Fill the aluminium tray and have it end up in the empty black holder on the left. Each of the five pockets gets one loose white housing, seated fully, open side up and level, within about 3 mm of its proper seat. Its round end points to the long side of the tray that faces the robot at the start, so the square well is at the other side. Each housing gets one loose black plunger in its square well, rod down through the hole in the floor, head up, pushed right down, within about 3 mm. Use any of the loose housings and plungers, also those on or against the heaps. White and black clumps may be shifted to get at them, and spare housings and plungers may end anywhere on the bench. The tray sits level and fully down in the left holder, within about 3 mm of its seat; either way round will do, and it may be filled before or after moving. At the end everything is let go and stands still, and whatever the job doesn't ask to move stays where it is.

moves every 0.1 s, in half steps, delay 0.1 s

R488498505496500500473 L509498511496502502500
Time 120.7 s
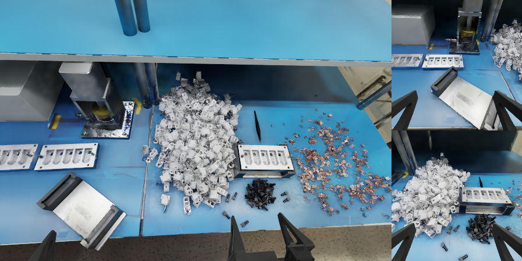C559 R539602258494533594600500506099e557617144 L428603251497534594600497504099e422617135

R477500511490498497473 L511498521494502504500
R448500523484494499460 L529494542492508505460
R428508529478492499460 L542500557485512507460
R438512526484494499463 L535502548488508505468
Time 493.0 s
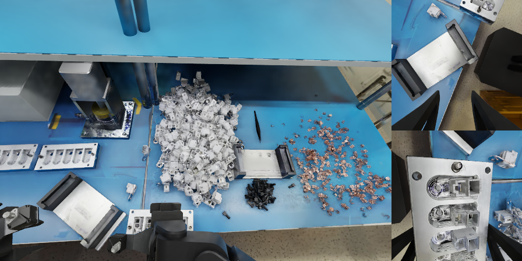C559 R487632254478594526500473596081e570577213 L432608250532594514541500409041e366545188

R488500501
R488498501
R488496501
R488496501
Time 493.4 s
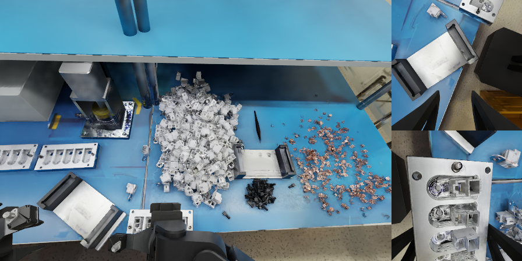C559 R487632254478594526500473596081e570578213 L432608250532594514541500409041e366545188

R488496501
R490496501
R496496502
R498496504
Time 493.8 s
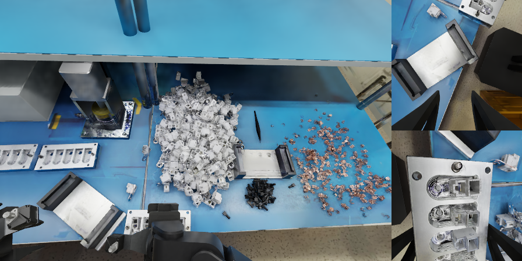C559 R486632254477594526500473596081e569578214 L432608250532594514541500409041e366545188

R500496504
R500496504
R500500504
R500502504
R498508504
R498516506502500502490
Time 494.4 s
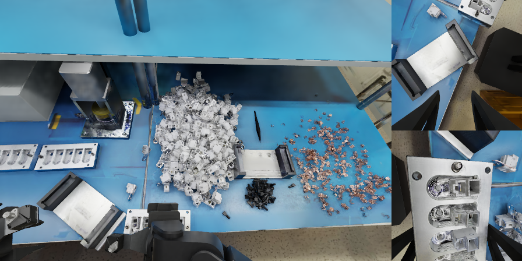C559 R485632255477594527500473596081e569578213 L432608250532594514541500409041e366545188

R500522504
R502524500
R500524500
R498522498
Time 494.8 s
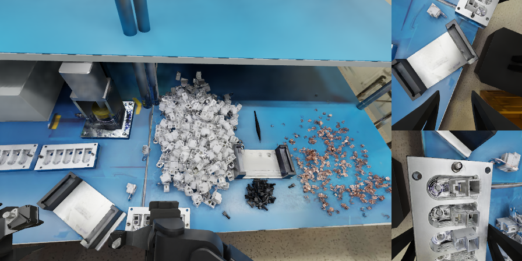C559 R485636257476593528501472596081e568579213 L432608250532594514541500409041e366545188

R498520494
R500520494
R500518494
R501518492
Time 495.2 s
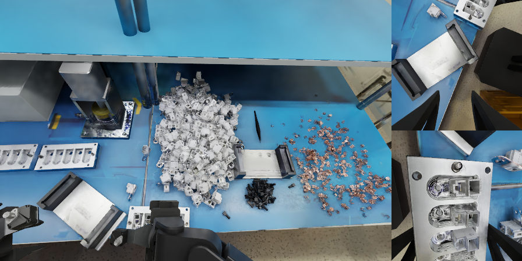C559 R485638257475593528501472596081e567580213 L432608250532594514541500409041e366545188

R501514492
R499512492
R498508494
R499508492
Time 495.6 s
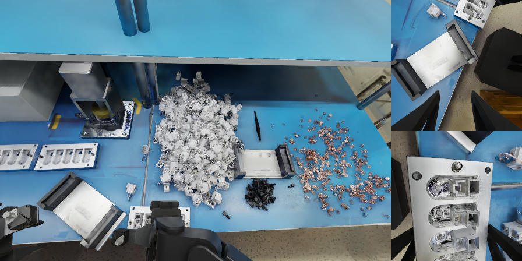C559 R485639257476593528501472596081e567580213 L432608250532594514541500409041e366545188

R497508492498500500516
R497508492498500500516
R499506492498498500514
R506506496
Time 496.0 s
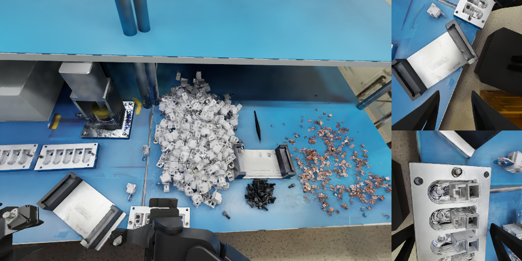C559 R484639257474593528502472596095e567580213 L432608250532594514541500409041e366545188

R508506499
R508508497
R508506499
R506504500
R504502500
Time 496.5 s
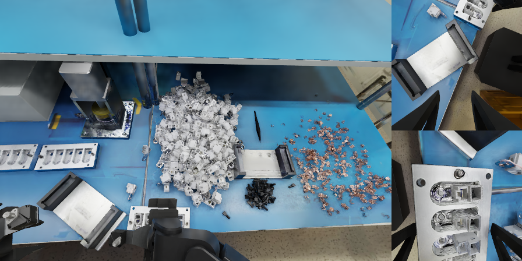C559 R484639256475593527501472596096e567580213 L432608250532594514541500409041e366545188

R504502500
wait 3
R504496498
R504488496
R509472493
R513456489
R515444491 L514498501500504500512
R514436497506500504500 L526496502500506500512
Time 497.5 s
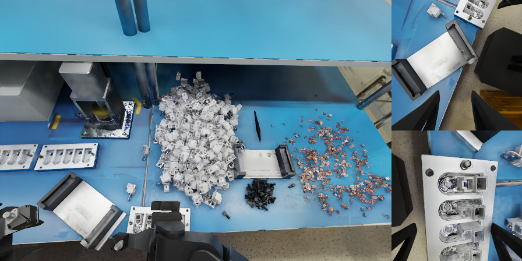C559 R487636253477594525501475597096e570579212 L432608250532594514541500409046e367546189

R524436508505504508500 L552500505500512500540
R531436510503508514500 L576504507500518500539
R529454512505508510500 L562506506500514500525
R531456510503510514500 L554512508498512500516
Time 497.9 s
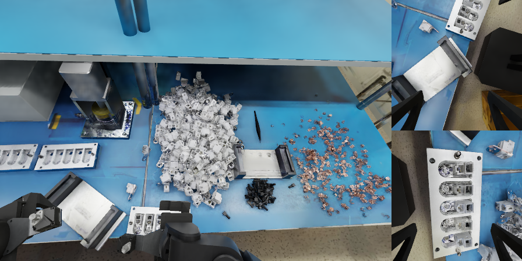C559 R493628254475593527506474596096e577577210 L445608250534593511531499405089e371547194

R532454506501514520500 L551522509500514502510
R536458506501514518500 L547522511500512502506
R540464503499514518500 L564522506498514500500
R538458501499516522500 L561526510500514502500
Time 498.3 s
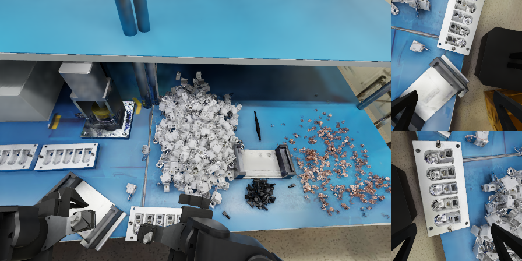C559 R500622256467590528518477596096e585576206 L454611251534594507522500402098e379550201

R538460503501514516500e541504463 L551524509500510502500e544528529
R542462503499514516500e541502463 L556524508498512500500e546530527
R538460501496516524500 L558534506498514498500
R542464505501514518500 L552536505498510500500
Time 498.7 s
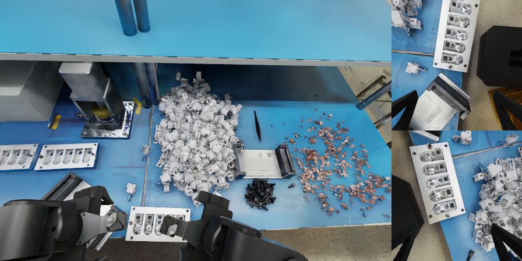C559 R507617256458586529531484594096e592575200 L465615253533594505512501401098e388553207

R550466507499514516500 L554538500496510500500
R538464503497514520500 L550540503496512500500
R544468505499514514500 L548542501496510500500
R526478500501508508500 L528530498
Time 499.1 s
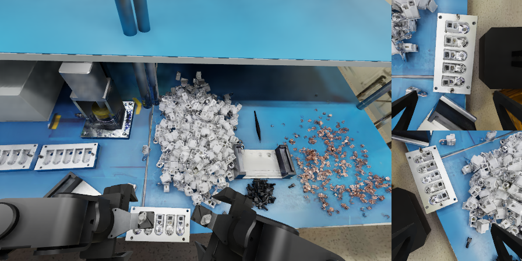C559 R516613258453583530542491590096e599574194 L476620255535594502503501400098e396556212

R520480499501506510500 L518528495496502502500
R520480499499506512500 L520530495
R532484504499508510500 L524532496498504502500
R528484504501508510500 L525528492496506500500
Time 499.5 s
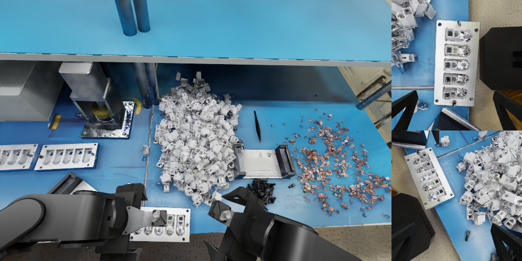C559 R520611258449580531546495588096e602573191 L479623256535594502501502400098e401558214

R522490501500506506500 L516526493
R520490501500506506500 L510524497
R518488505500506506500 L510524495
R522494503500506506500 L511524493
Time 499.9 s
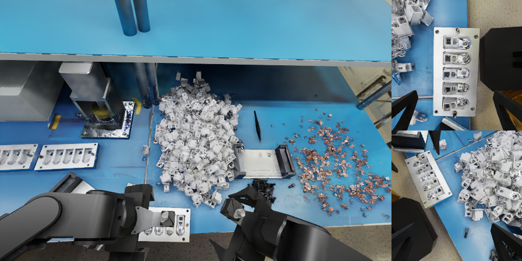C559 R522610258446578532549498587096e604572189 L481624256535594501500501400098e404558215

R524496506500506506500 L511524493
R524498506498506504500 L509522491
R518496505 L505518490
R512494505 L505514490
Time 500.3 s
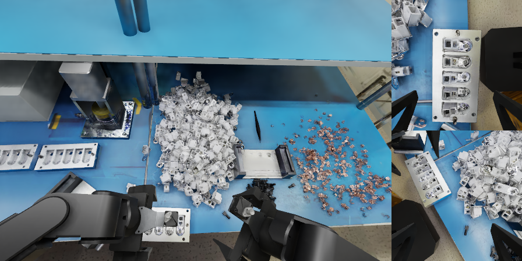C559 R524610258445577532551500586096e606572187 L483626256535594500500500400098e405559215

R510494505 L503512492
R510494505 L503512492
R510496505 L505512492
R508498503 L504510494
R504498500 L502506496
